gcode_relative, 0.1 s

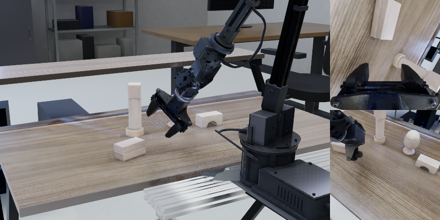R 246 75 63, 66 15 -73, 63 42 65, 51. Camera -542 491 345, 85 -45 -28, -47 -88 0

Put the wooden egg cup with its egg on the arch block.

G91 G1 X3.5 Y-6.3 Z0.6 A-2.8 B-2.6 C0.1 S51.8
